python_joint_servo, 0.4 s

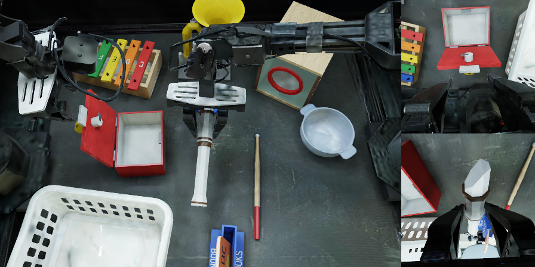R joints -13 27 -12 16 77 81, 40 7 108, -26 2 -96, -12 -99 1, 31. L joints 15 -36 36 -2 74 12, 52 253 219, 2 -27 -96, -100 -4 -1, 55. Camera -296 21 770, 45 -1 -89, -2 -100 -1
right.servo_j([-0.234, 0.473, -0.210, 0.283, 1.337, 1.412])
right.gripper.move(0.031)
left.servo_j([0.255, -0.621, 0.627, -0.042, 1.292, 0.203])
left.gripper.move(0.055)

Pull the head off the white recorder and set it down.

right.servo_j([-0.036, 0.217, -0.044, -0.053, 1.270, 1.785])
right.gripper.move(0.000)
left.gripper.move(0.056)
